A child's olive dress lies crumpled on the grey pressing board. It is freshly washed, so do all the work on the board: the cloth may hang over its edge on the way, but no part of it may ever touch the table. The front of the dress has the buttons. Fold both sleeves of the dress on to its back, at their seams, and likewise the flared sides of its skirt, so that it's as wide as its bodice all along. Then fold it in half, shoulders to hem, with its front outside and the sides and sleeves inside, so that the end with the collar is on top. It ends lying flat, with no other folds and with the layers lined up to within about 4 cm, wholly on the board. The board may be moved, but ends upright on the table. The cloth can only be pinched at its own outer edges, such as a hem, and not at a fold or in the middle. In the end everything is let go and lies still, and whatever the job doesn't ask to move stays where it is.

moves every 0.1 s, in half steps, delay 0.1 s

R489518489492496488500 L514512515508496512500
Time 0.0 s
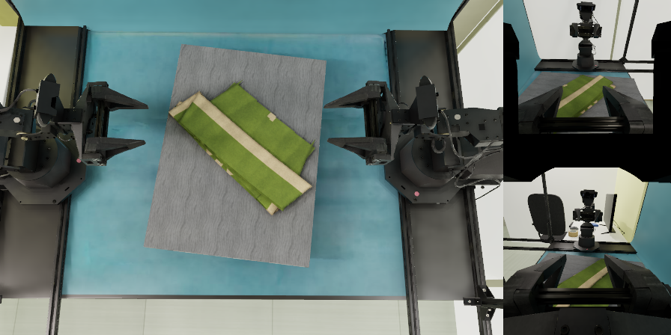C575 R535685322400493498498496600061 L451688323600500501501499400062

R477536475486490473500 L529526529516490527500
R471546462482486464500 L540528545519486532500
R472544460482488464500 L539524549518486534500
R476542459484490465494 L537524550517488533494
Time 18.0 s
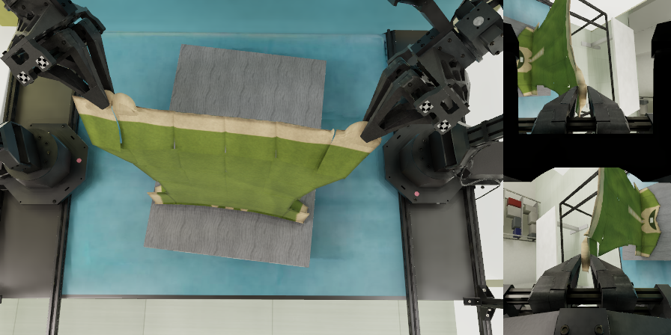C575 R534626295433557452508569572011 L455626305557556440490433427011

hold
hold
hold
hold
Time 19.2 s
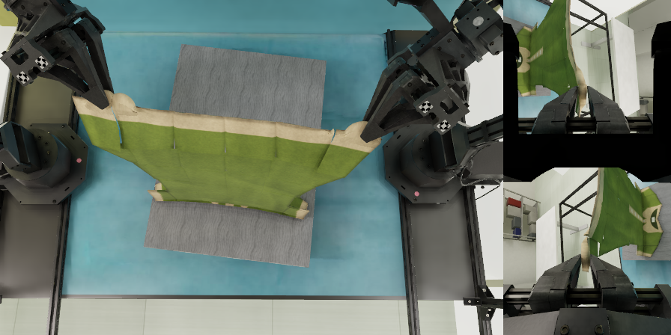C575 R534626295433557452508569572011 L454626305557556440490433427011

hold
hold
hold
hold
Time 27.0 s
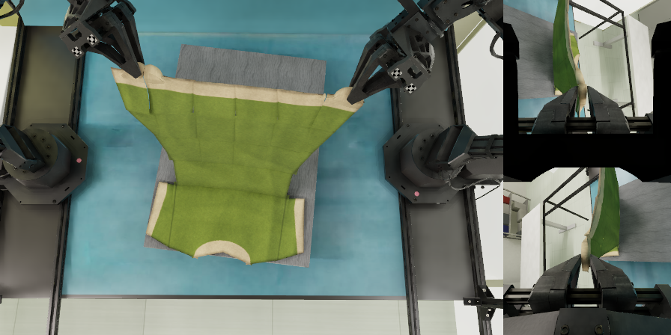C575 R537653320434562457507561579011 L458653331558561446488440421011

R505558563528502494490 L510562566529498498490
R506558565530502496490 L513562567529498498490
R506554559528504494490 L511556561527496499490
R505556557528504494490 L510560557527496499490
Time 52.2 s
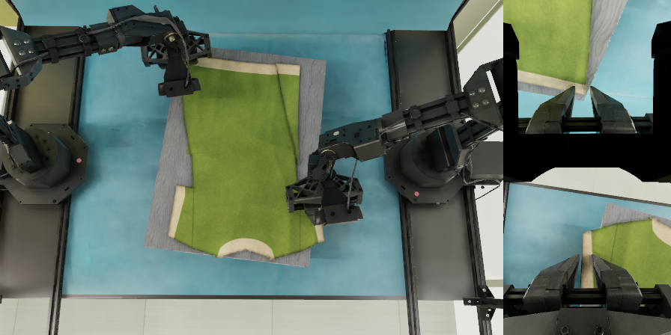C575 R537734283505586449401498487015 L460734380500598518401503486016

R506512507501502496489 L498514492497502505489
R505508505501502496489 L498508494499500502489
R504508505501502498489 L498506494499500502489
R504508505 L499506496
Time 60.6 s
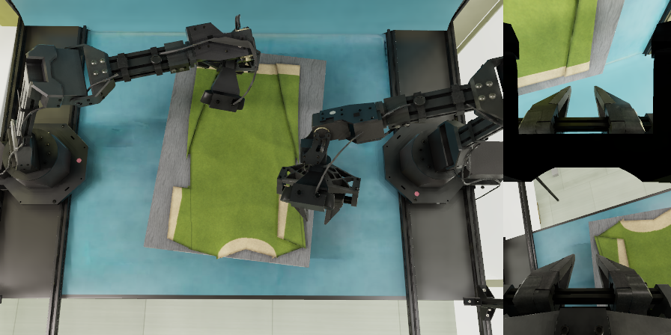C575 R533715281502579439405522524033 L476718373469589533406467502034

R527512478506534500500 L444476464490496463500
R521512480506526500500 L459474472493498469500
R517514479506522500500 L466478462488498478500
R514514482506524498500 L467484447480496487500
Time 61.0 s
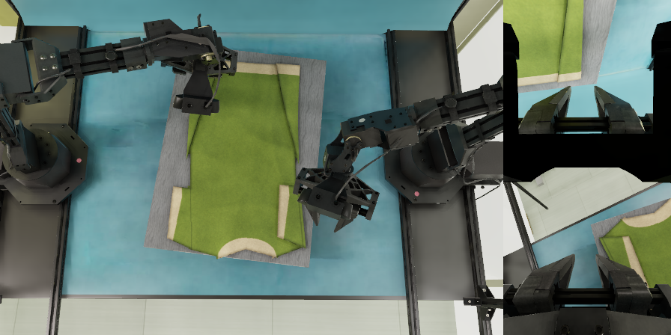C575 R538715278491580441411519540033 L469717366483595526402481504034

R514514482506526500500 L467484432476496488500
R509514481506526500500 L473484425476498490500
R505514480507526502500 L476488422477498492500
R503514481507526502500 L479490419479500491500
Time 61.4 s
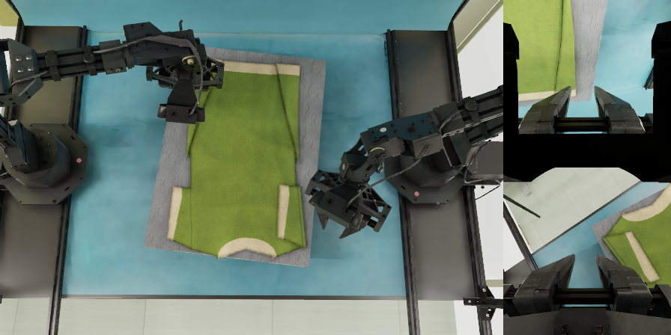C575 R541715275480581445418517555033 L463718353486598511401485505034

R500516485506518500500 L486488442486500494500
R496516487506518500500 L488490441486500494500
R492518488506522500500 L489492432483498492500
R493516483509524502500 L488492420479498493500
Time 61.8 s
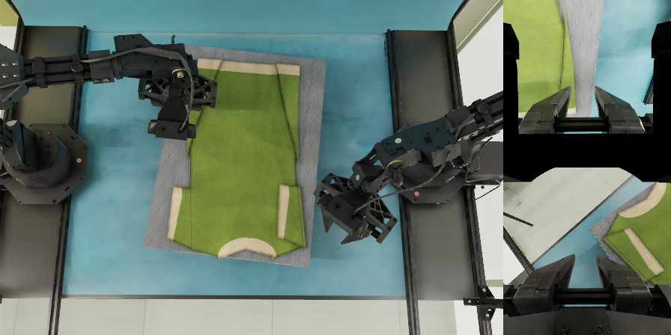C575 R541715273471582450427514566033 L461719341487599501401487507034

R494516487506518500500 L491492438486500494500
R492518488507516502500 L494494440484500494500
R490518488507520502500 L493496431481498493500
R491518484507522502500 L494498419478498494500
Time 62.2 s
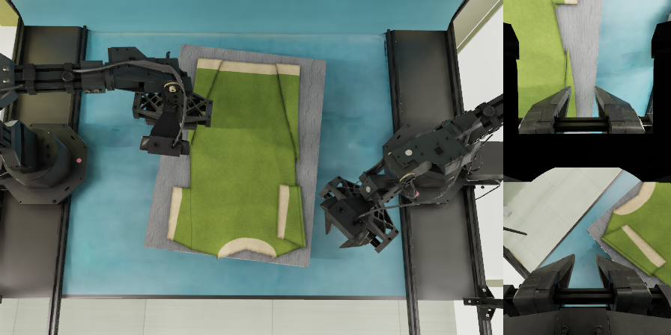C575 R541716272464583457436512576033 L459720329489599490401490508034

R494516485507514502500 L497494438482500495500
R492518486507512502500 L497496438482500495500
R490516486507516502500 L498502432479498493500
R489518484507518502500 L496504420477498492500
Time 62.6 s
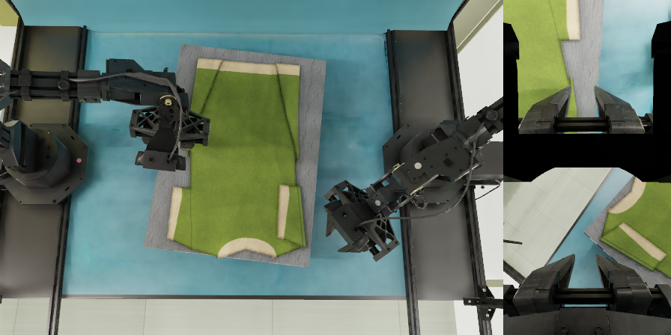C575 R541716270459583462444510582033 L459721319490598480401492510034

R491520484509512502500 L499498436482500495500
R491522484509512502500 L497502438482500495500
R489520482507516502500 L498506432479498493500
R488518480507516504500 L499508423478498494500
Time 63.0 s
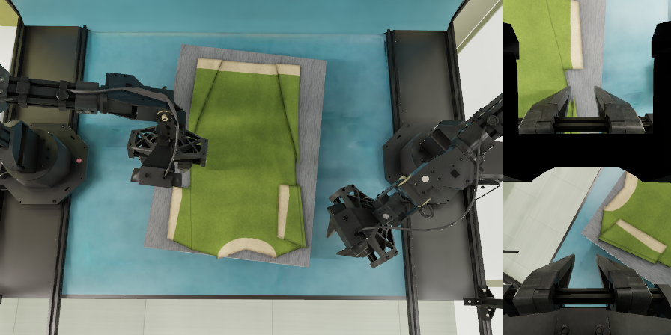C575 R541717269453583470455508589033 L458724306492594468401495511034

R486516481507510504500 L499502438482500495500
R486514481507510504500 L502502448484498494500
R484512481507510502500 L500506456484498496500
R486510481507510502500 L501506458486498496500
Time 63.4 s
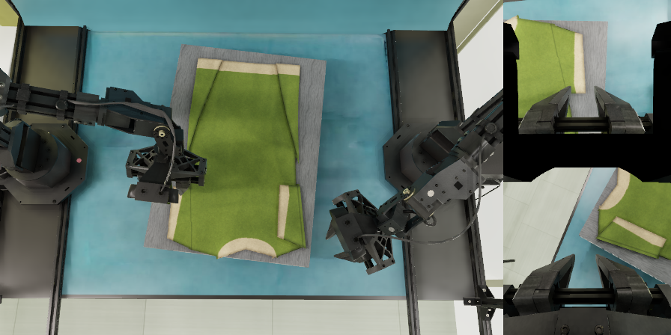C575 R540719268450583476464505593033 L458726295494591459401498511034

R486510481505508503500 L500504463487500497500
R488508480505506503500 L502504470489500499500
R489510482505504503500 L504502476491500498500
R489510482 L503502481493500498500
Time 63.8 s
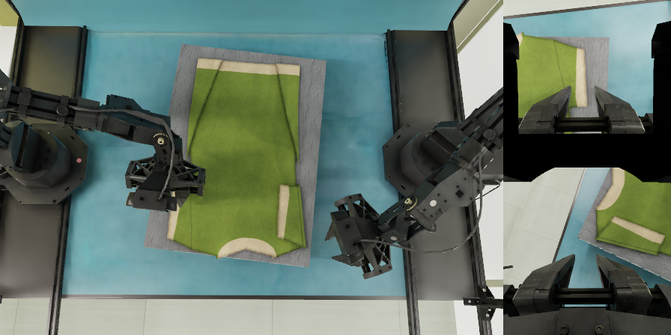C575 R540719268448583480469503595033 L458727290494588454401500511034

R489510484503502503500 L501502481493500498500
R489508482502504501500 L501502481493500498500
R489508482 L501500481493500498500
R491510482 L503500487
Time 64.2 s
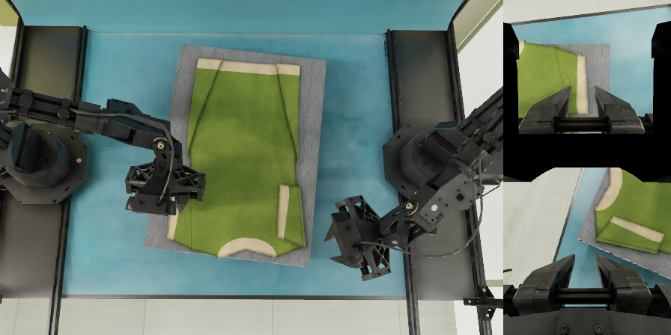C575 R539720267447583482472502596033 L457728287495587451401501512034

R491506484 L502500493
R492508486 L503498497
R490506486 L501496498
R490506486 L501496498
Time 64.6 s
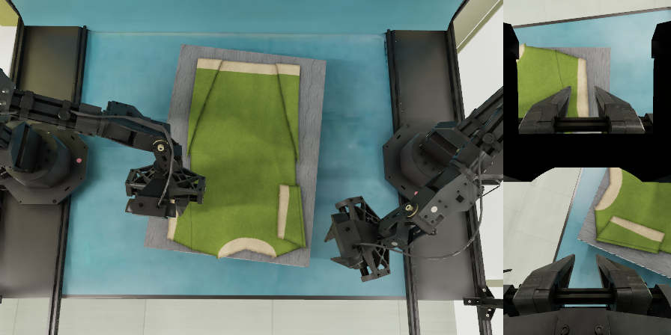C575 R539720267447583483472502596033 L457728286495587451401501512034

R494504487 L501496498
R497504490 L501496498
R496502495
hold
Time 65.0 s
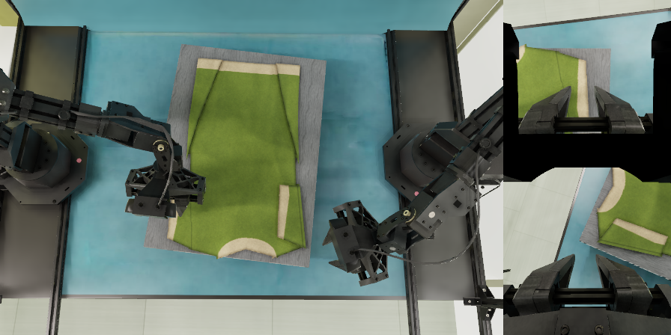C575 R538721265447583483471501596033 L457728286495586450401501512034

hold
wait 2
L499512498500496500500
L497522497498494501500
L495528495498492501500
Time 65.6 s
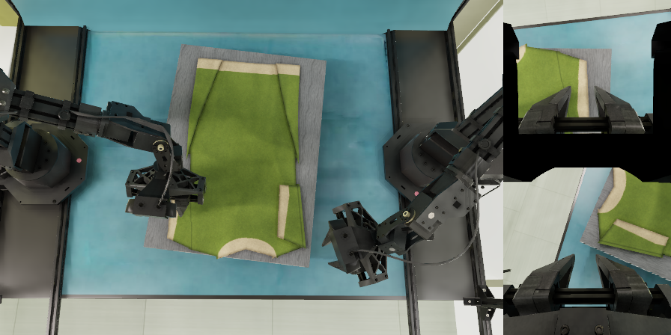C575 R538721265447583483471501596033 L458729286497586449400502510034

L493528498499494502500
L495526497
L495524497499498502500
L495522497
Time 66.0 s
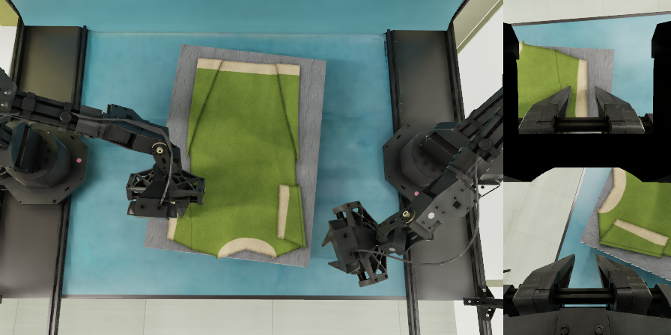C575 R538721265447583483471501596033 L457732285498586449400502507034

L496522499
L496522499
L496516499
L496510499
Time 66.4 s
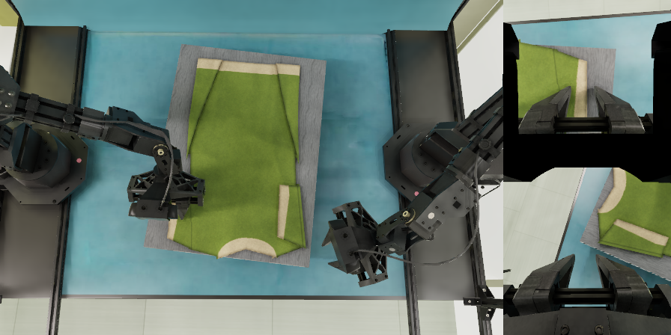C575 R538721265447583483471501596033 L457735285499585448400502506034

L494510500
L494510502501498502467
L496508499501500502467
L494506502501500504480
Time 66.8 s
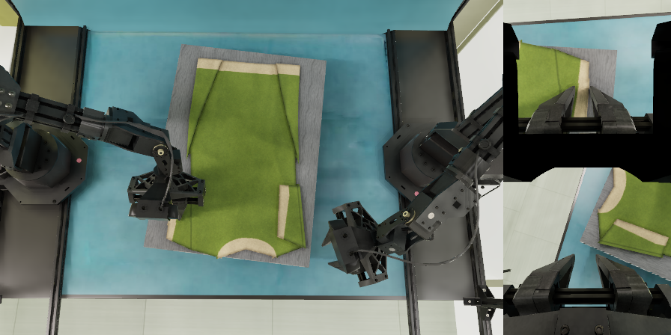C575 R538721265447583483471501596033 L458735284499585447400503506016

L495508505503500503490
L497506505502500501490
L497506505501500502490
L499506504
L497506505
L499506504
L497506505
L499506504
L499506504
L499506504
L499504504
L499504504
L499504504
L499506504
L499504504
L499504504
L501480504497498518507
L505456505493498533500
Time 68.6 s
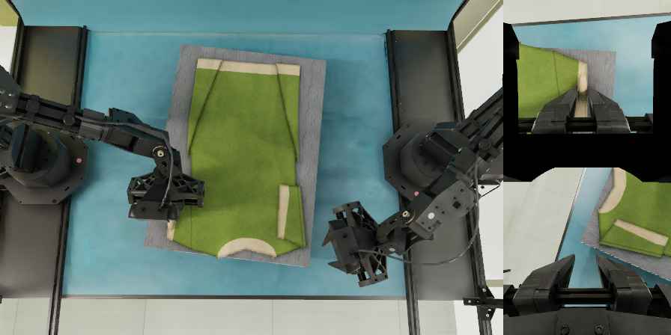C575 R538721265447583483471501596033 L457735284496585447400499506011

L510448506491498544500
L523444502491496542500
L530452502493496541500
L532456502492498540500
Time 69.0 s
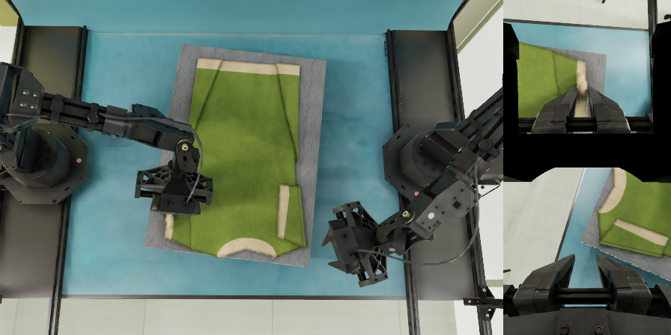C575 R538721265447583483471501596033 L457729285472578444405469505011

L534460501492498540500
L535460500492498540500
L537464500493496541500
L540468501493496541500
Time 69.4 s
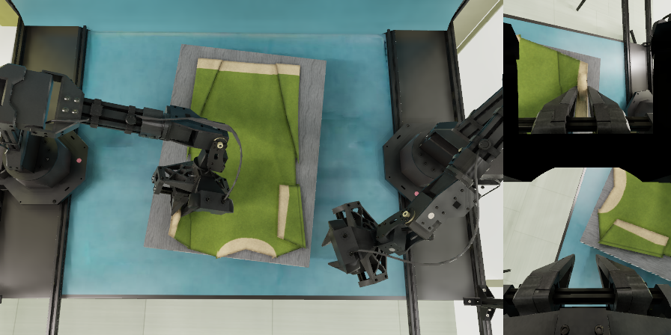C575 R538721265447583483471501596033 L462726285452566442418443504011

L542472501492498540500
L540474503493498535500
L530476502494498522500
L528480503494498514500
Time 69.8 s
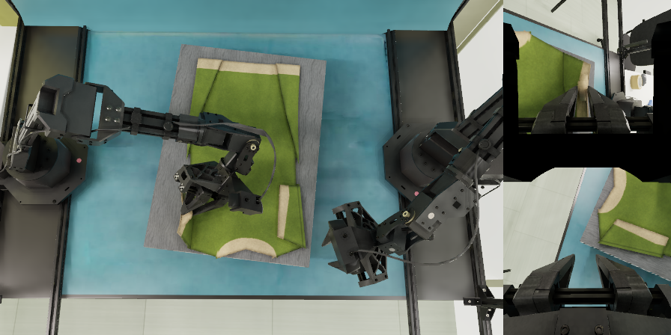C575 R538721265447583483471501596033 L467725285437551441435424503011

L528480503494496508500
L526482503496496507500
L525482501495496505500
L525482501495498505500
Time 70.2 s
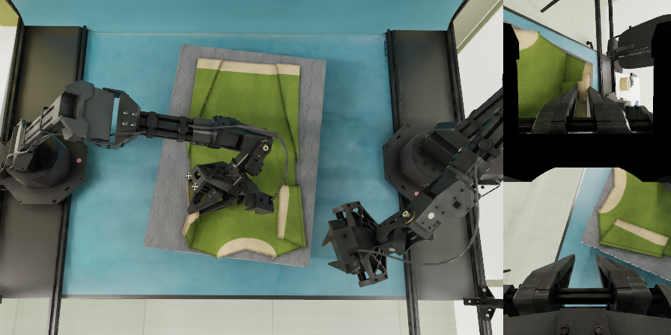C575 R538721265447583483471501596033 L470726286434544439443418503011

L524482504495498505500
L522482504495498504500
L516482504
L511482503496498495500
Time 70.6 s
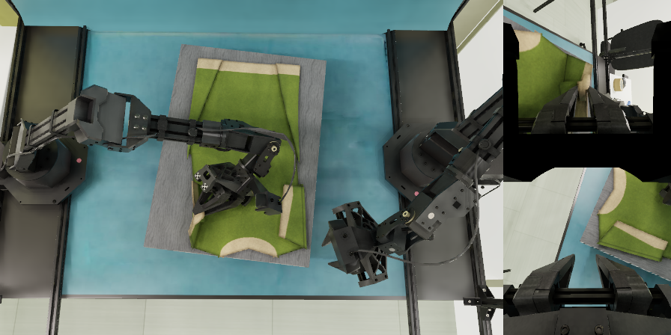C575 R538721265447583483471501596033 L472726285432539439448415504011

L509484504498498494500
L509484504498498494500
L509484504498498494500
L507484504498498494500
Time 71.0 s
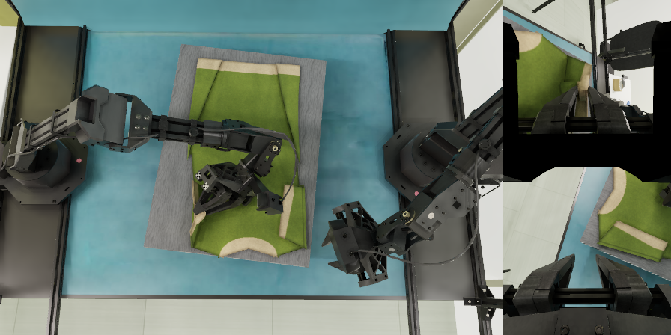C575 R538721265447583483471501596033 L472726286432539439448415503011

L507484502498498494500
L504486501
L502488499
L501488498
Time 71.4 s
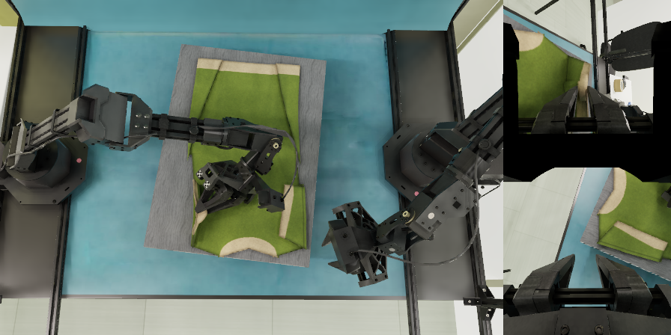C575 R538721265447583483471501596033 L473725286433540438447415503011

L502490499
L500490500
L500492500
hold
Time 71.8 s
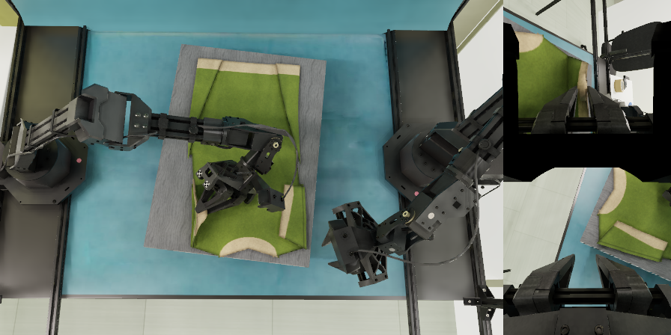C575 R538721265447583483471501596033 L473724286433541438446416503011

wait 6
L504508501
L510514499500498500500
L511518501502496501500
L508524500
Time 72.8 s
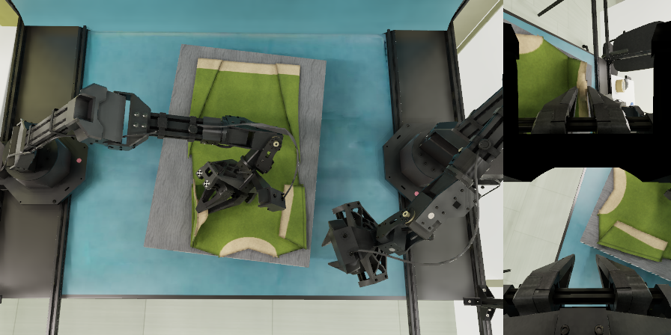C575 R538721265447583483471501596033 L474724286434542437444417503011

R480492502 L507524502501498504514
R457484502 L506520500501498504511
R433490504501498502500 L509514502500500500518
R422500503 L513512503499500498512
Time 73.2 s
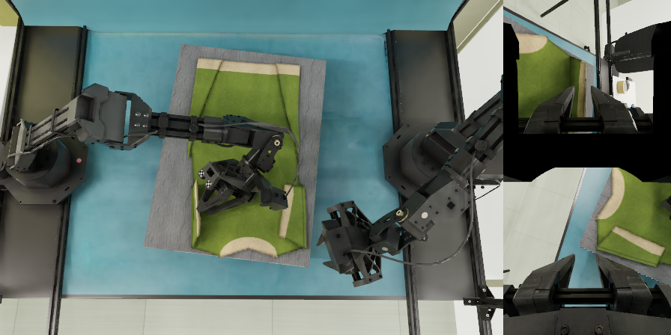C575 R532720265447583483470500595033 L475724286436543437443418502027

R430504501 L513510503499500498507
R442524500498498501500 L513506503502500491500
R449544497 L515500502502500485500
R458548497 L515496502501500481500
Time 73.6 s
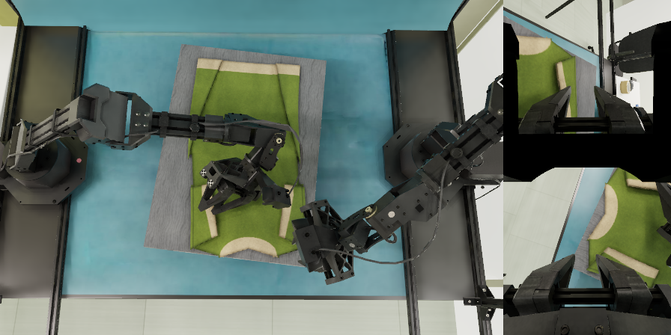C575 R521725266447583483469500595033 L478724286438547437439421501034

R475526499 L511478501502500470500
R489506499 L507460502502502462500
R496496499 L485468500503498458500
R498496499 L465488500505492457500
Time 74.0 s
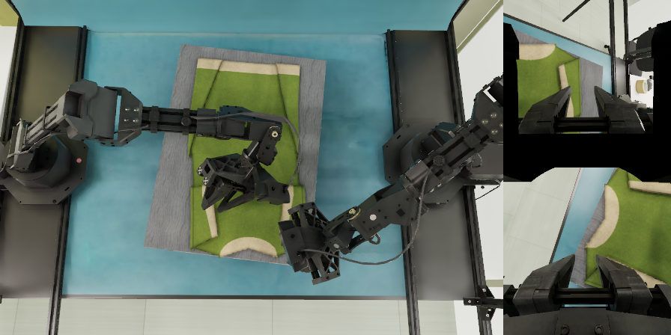C575 R518729266447583482469501595033 L479719287448557437426433501034

R499496498 L456502498507488459500
R499494498 L455508496507488459500
R499496498 L461514494508488460500
R498496499 L464514491506488461500
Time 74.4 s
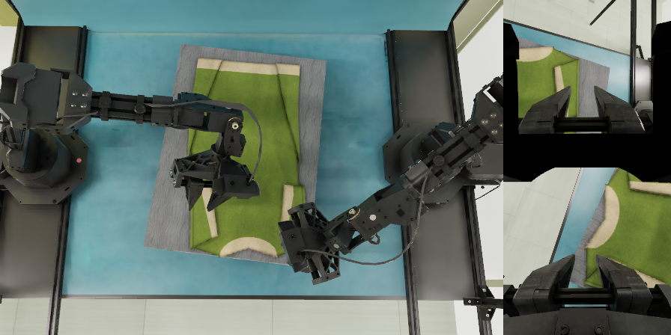C575 R518729266447583482469501595033 L473716286471571436410457494034

R498496501 L473516487508482469500
R498496501 L479518483508476477500
L483522478509468487500
L484524473509462495500
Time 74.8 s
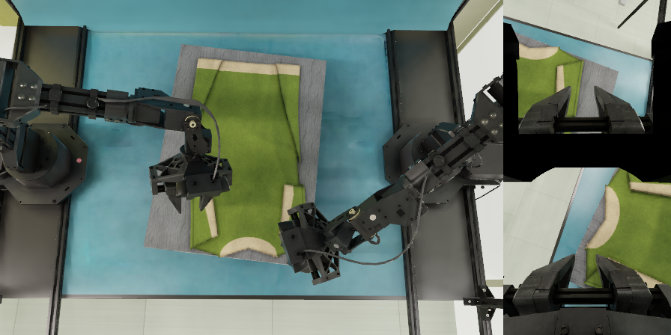C575 R518729266447583482469501595033 L469715285498578437405478477034

L487526468508460498500
L488528466508458498500
L490530465509458495500
L493534467511460495500
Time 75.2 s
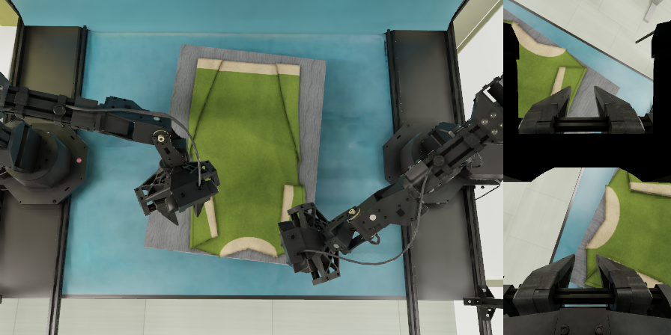C575 R518728266447583482469501595033 L468716281515579441413482454034

L493536469512460497500
L496536472512460497500
L505536472512460497500
L513538472511460495500
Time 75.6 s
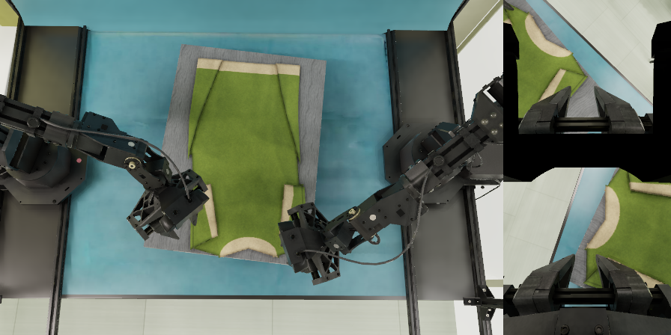C575 R518728266447583482469501595033 L468718275535581453431488428034

L520542476513462494500
L526542474513464494500
L531544477513468496500
L531544479513476496500
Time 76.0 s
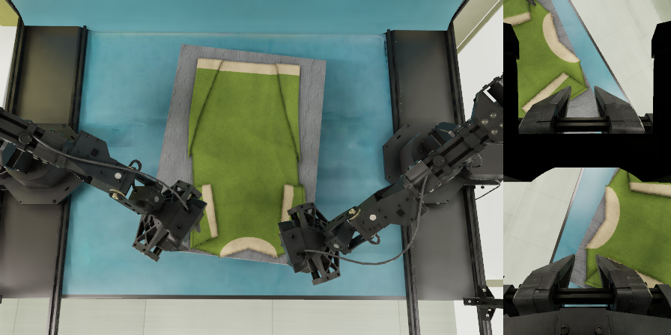C575 R518728266447583482469501595033 L472721271548581467453492412034

L530536481513484496500
L528530482512488497500
L525528485510490497500
L520528484508492498500
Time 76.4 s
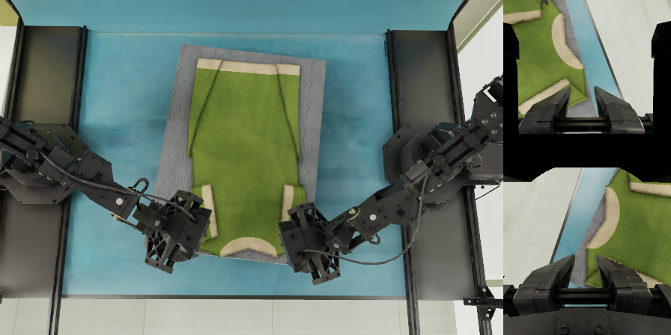C575 R518728266447583482469501595033 L476724270553581477465496406034

L520526484508494498500
L519526484508494498500
L519528484508494498500
L513526486508498500500
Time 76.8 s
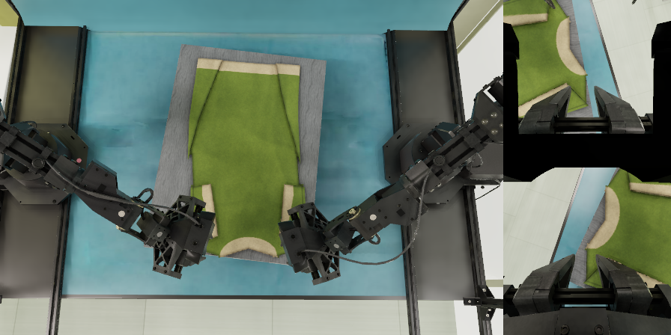C575 R518728266447583482469501595033 L479725269556581482472498404034

L507524490506502500500
L506520490
L506520490
L504522491
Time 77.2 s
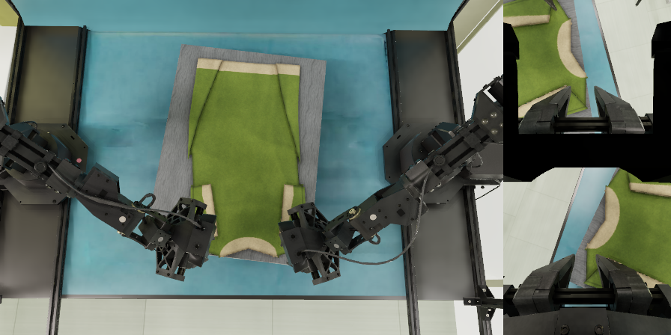C575 R518728266447583482469501595033 L479725268557581483473499404034

L504522491
L502516493
L503508495
L501504498
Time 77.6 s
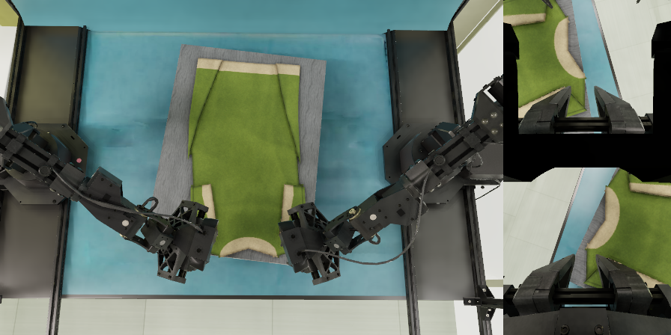C575 R518728266447583482469501595033 L480727267556581484472501404034

hold
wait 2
R501514502 L498514501
R501526502 L501526502
R503534503 L497534505
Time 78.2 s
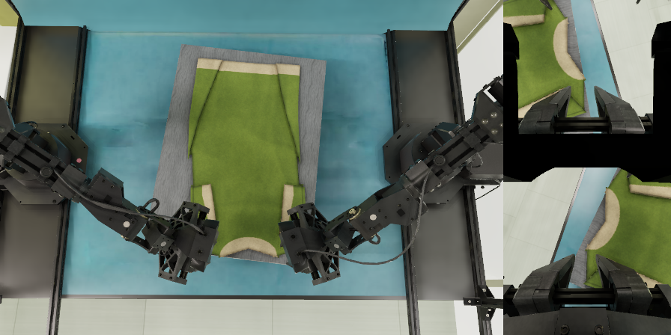C575 R517728265446582481468501595033 L481728266557580483471500404034

R504540507 L494536508
R505540509 L492534508
R505536509 L492530508
R505536509 L490530509
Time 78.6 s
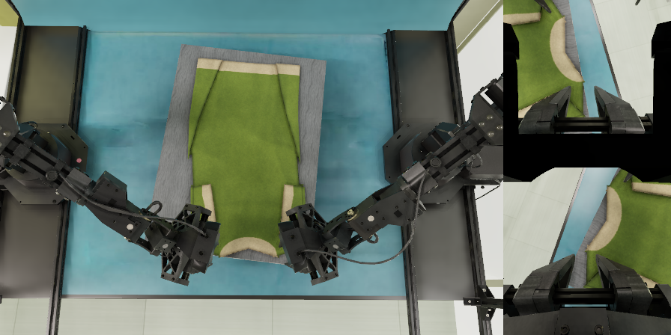C575 R517732266445581481468501595033 L481732266557580483471500404034

R506536507 L490530509
R506534507 L492532508
R506532507 L492526508
R506524507 L490520509
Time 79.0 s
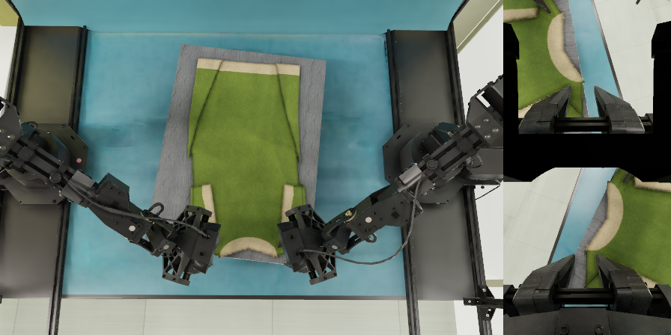C575 R517734266445581481468501595033 L481735266557580483471500404034

R506522507 L490514509
R508520506503502495466 L490514509503500503466
R508520506503502495466 L490514509503500503466
R508520506503500495481 L490514509503500503481
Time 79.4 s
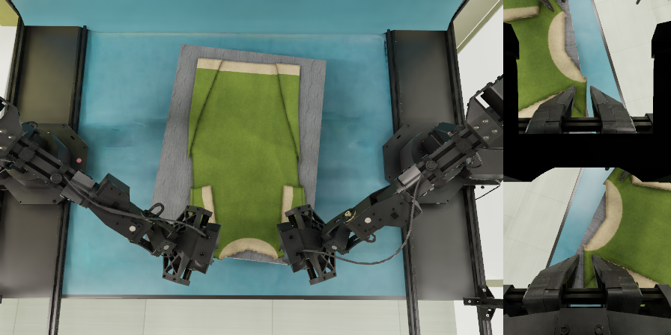C575 R517735266445581481468501595012 L481735266558580483471501404012

R506518507503500497489 L492512508501500504489
R505516505501500498489 L492510508501500504490
R505514505501500498489 L493510506501500504490
R505514505 L495508505
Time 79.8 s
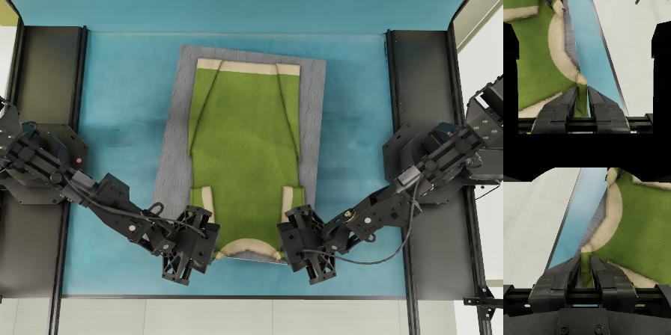C575 R517735266445581480468501595012 L481735266558580482470500405012

R505514505 L495508505
R507514504 L495508505
R508514506 L496508507
R508514506 L496508507
R505512505 L496508507
R506514507 L496508507
R506514507 L496508507
R506514507 L498508507
R506514507 L498508507
R506514507 L496510507
R506514507 L496508507
R506514507 L498508507
R506514507 L498508507
R506514507 L496510507
R505512488503502495507 L497510488503498503507
R506514469 L496508470
